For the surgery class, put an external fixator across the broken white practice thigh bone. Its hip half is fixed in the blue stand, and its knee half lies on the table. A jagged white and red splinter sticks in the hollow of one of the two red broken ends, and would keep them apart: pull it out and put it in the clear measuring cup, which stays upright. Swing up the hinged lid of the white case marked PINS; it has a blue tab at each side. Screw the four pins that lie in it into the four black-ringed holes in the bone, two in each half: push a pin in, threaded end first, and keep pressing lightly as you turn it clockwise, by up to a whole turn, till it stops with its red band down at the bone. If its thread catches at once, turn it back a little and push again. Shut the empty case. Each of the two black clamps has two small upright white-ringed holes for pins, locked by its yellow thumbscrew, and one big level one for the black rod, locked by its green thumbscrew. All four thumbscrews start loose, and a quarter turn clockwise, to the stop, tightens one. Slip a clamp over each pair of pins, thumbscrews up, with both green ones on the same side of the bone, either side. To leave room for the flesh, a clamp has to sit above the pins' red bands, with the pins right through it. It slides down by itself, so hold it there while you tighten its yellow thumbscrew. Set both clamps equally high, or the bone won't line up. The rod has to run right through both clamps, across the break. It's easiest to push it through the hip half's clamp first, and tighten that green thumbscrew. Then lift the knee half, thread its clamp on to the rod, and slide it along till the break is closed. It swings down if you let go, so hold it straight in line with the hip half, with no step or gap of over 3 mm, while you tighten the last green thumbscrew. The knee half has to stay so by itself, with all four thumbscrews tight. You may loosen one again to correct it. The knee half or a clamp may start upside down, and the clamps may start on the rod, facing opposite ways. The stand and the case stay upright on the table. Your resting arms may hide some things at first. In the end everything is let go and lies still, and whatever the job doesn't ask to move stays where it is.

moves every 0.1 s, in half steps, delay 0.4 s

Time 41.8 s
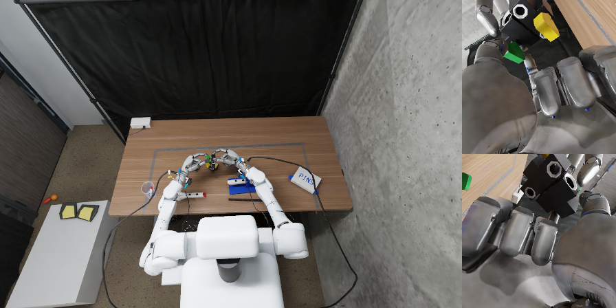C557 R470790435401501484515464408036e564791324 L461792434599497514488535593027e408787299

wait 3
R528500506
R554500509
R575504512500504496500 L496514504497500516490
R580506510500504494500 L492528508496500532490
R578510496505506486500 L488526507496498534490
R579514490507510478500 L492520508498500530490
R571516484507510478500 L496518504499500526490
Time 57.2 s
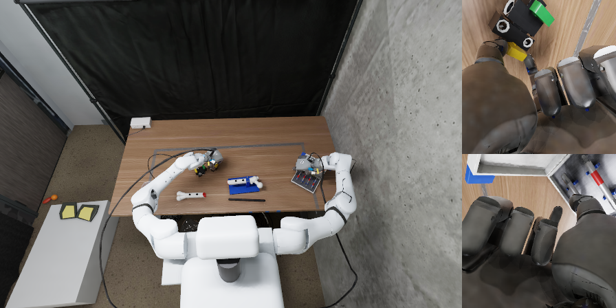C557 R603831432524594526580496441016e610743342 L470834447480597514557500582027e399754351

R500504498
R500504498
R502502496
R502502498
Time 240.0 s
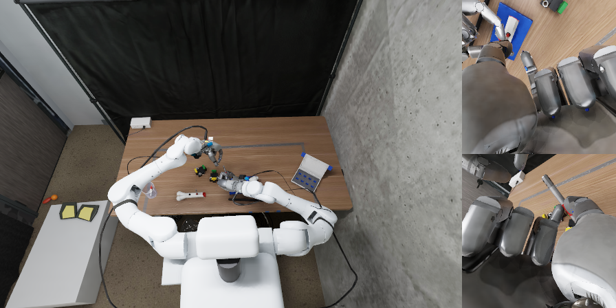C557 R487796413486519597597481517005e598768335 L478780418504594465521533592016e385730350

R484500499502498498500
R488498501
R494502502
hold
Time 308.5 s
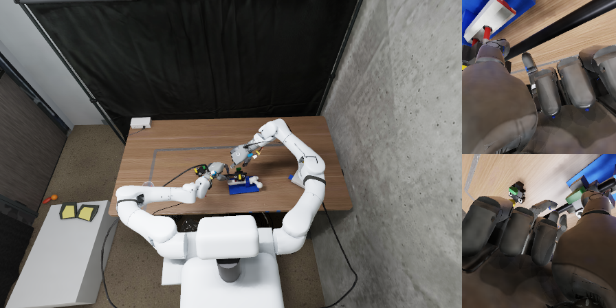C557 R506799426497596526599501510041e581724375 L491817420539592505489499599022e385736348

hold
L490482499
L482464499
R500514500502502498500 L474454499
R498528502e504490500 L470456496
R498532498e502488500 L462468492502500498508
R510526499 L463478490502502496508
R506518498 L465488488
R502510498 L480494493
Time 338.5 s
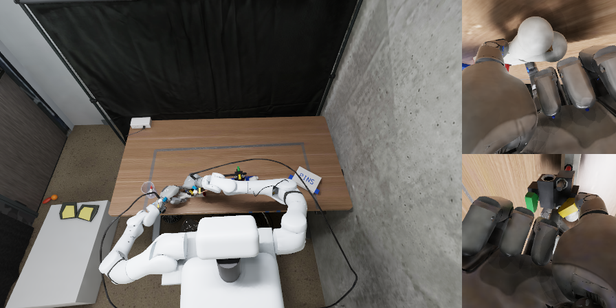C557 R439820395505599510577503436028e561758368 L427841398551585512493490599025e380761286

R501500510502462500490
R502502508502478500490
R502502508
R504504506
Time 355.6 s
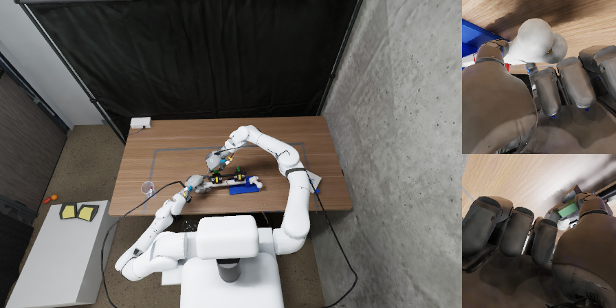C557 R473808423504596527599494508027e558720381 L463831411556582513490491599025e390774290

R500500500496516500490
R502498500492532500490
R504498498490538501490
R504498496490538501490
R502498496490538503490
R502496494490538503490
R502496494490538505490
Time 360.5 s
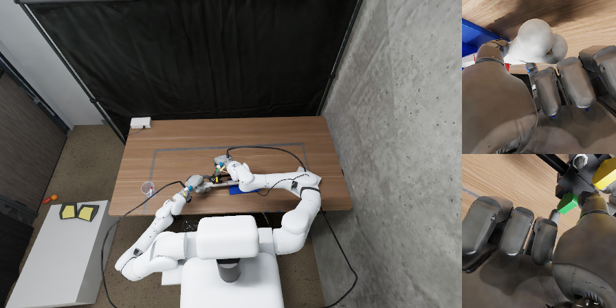C557 R474805422484598492501492400032e581746368 L463831411557581513490491599024e390774290

R520512421518498507500 L500500500500500500526
R521518419518500507500
R521516419522500507500e527598413
R521534415514500507500e525588413
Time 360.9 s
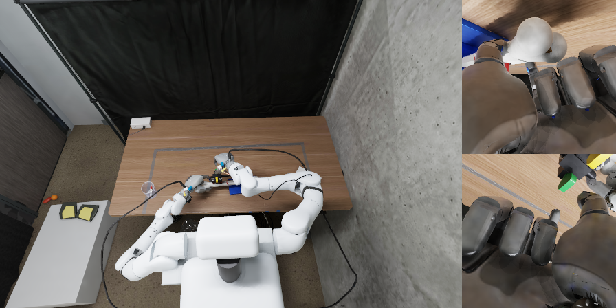C557 R476795414477597509501510400032e585749364 L463831411557581513490491599052e390774290

R517560415514500507500e528582401
R512570425520498507500
R509590440520500507500 L494486500
R508600458520500507500 L488472497
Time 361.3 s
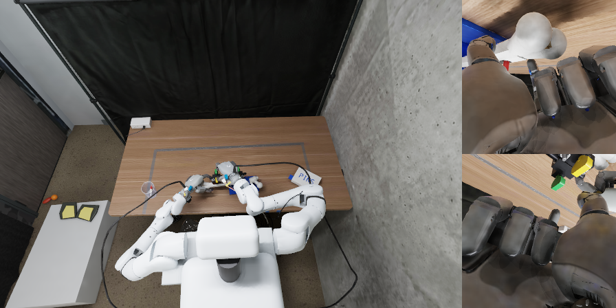C557 R478793405472593525500526403032e590759353 L463831411557581513490491599054e390774290

R509574476508502502500e511540412 L490478499
R511568487512504501500e502536420 L490482497
R504564492520502505500 L490480495
R507572486512502503500 L488480499
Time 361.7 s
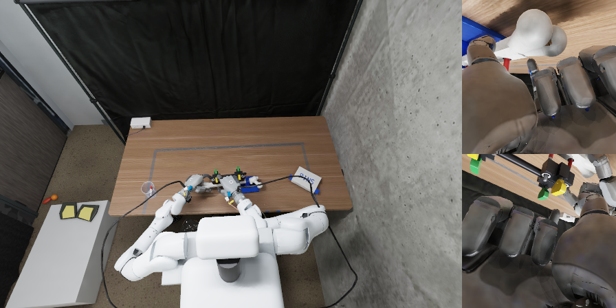C557 R478804394464584540498543410032e593772336 L463828411557581513490491599054e389773290

R506558492510502503500 L490482499
R502546496514502505500 L492484498
R504548494512502503500 L492486498
R504542494508500500500 L494490498
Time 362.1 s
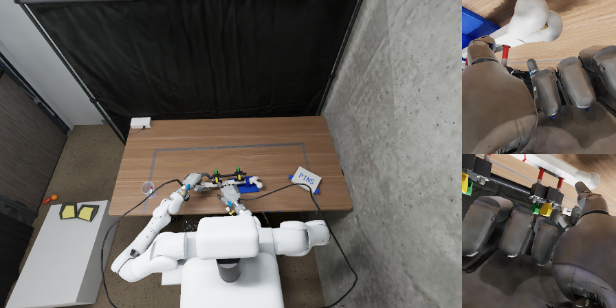C557 R478815391462579548496551414032e593778323 L461824411557581513490491599054e387771289

R504532496506500500500 L494492498
R506522500e493508482 L496494498
R504512500e497506486 L496494498
R504506502 L494490498
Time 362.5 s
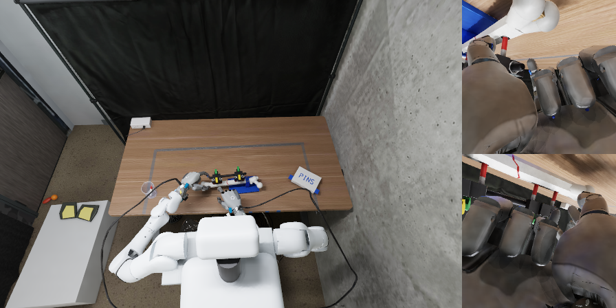C557 R477822390459573555494558419032e591781318 L460821411557581513490491599054e386769288

R504504502 L494488498
R504504504 L492488500
R506504502 L494488498
R504504502 L494492498
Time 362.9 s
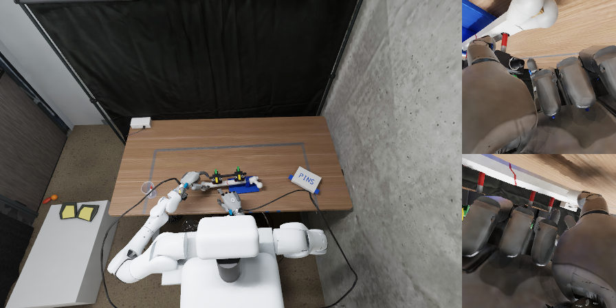C557 R477824390458572556494559419032e590782315 L459819410557581513490491599054e385768288

hold
hold
hold
hold
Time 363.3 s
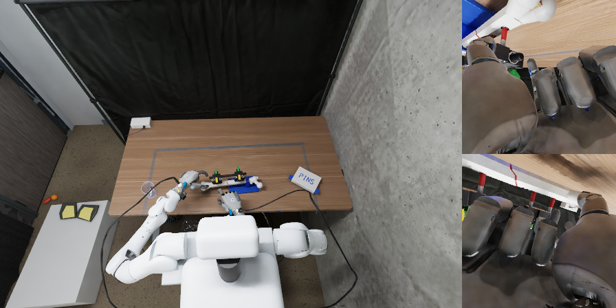C557 R478825390459572556494559420032e591782315 L458817410557581513490491599054e384767287

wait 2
R526474499494500498508 L472476494
R552448497488500495508 L447450487
R564426498488498495512 L429436486
R562422495486498495509 L429438484
R564424498486498495513 L427440482
R564424502488498497509 L427438482
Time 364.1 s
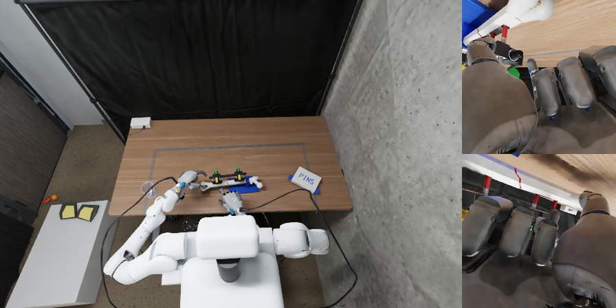C557 R483821390461575553495556417038e596778316 L453812409557581513490492599054e382763285

R564438506488498495508 L431442484500498502505
R562446509490498495505 L435448488500498502505
R547458511494498498500 L448460491
R551462517496498498500 L470480496
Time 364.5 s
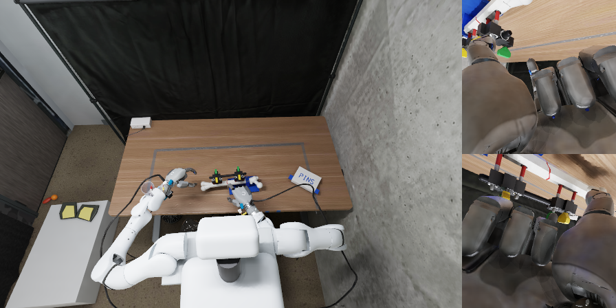C557 R496809389463582544498546411054e610762317 L440800405557581513490492599054e377754279

R557470519494502496500 L490496499
R543472518498500496500
R524476509498496498500e507472444
R542482506492494500500e507446414
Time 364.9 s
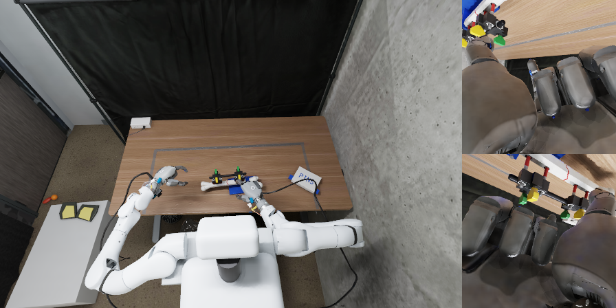C557 R507803390464586536500538408057e618746316 L431791404556582513490491599058e377750275

R573480512488496495500e508476352
R585474517486496495500e505486338
R619466527482500493500e502490318
R636472534485504489500e503482332
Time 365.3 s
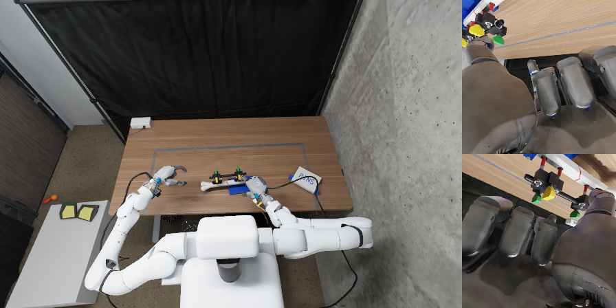C557 R512800392466587536500538407057e621739312 L431792404556582513490491599058e377750275

R644480534489508485500e502476352
R641488530491510483500e503474374
R649490528489510481500e498474384
R629490523489508483500e497480412
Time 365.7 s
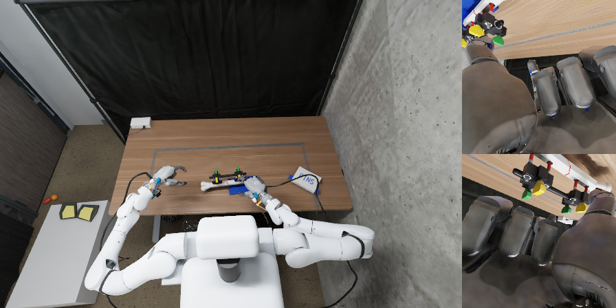C557 R509797392460587530505534406057e621741302 L431792404556582513489492599058e377750275

R611484524491506489500
R581480523492502494500
R565482522494502496500
R539486514
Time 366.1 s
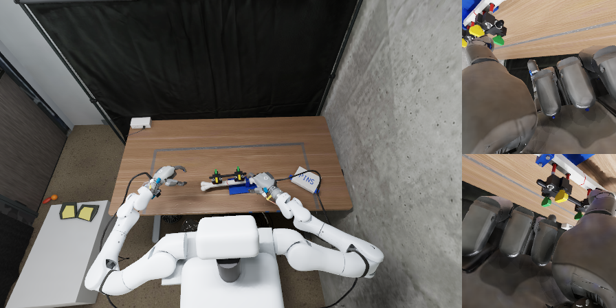C557 R528795395468592525505527404057e620740288 L431792404557581513489492599058e377750275

R532490510496502498500
R528494506494500498500
R532492510
R526492509498500498500
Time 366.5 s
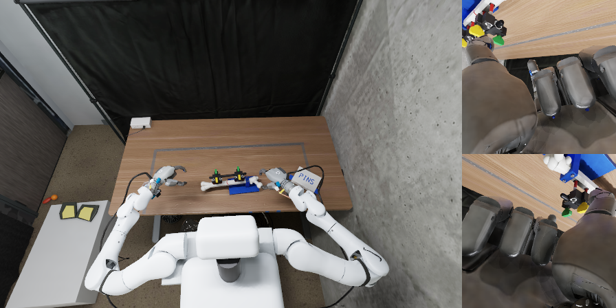C557 R540792399471593521505523403057e620738281 L431792404556582513489492599058e377750275

R522494507
R518494507498500500500
R518494505496500500500
R518494505
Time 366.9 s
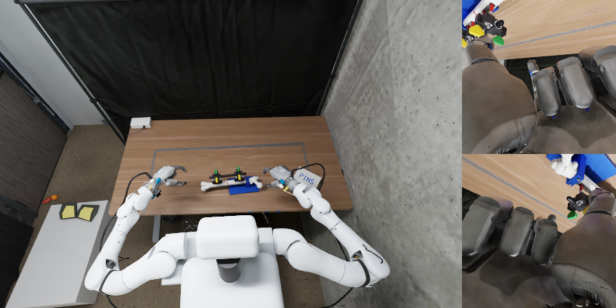C557 R545791400472594517506520402057e620737281 L431792404556582513489492599058e377750275

R516494507
R510496505
R506498502
hold
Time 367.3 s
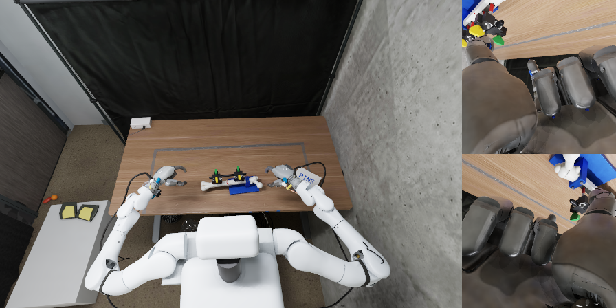C557 R548790400472595515506518402057e620737281 L431792404556582513489492599058e377750275

hold
hold
hold
hold
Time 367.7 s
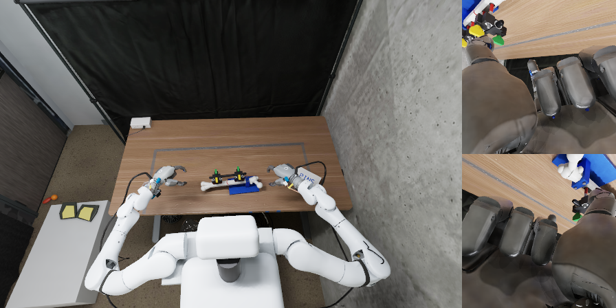C557 R549790401472595516506518402057e620737281 L431792404556581513489492599058e377750275

hold
hold
hold
hold
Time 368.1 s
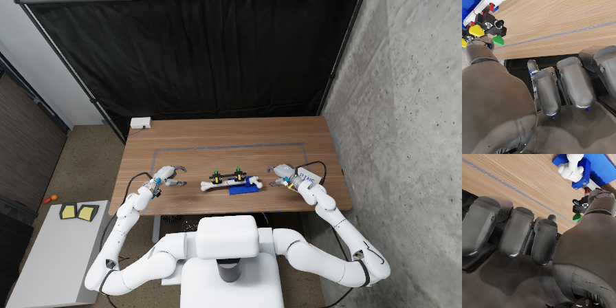C557 R549790401472595516506518402057e620737281 L431792404556581513489492599058e377750275

hold
hold
hold
hold
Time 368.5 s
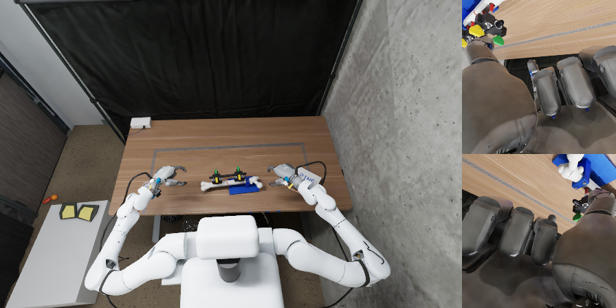C557 R549790401472595516506518402057e620737281 L431792404556581513489492599058e377750275

done
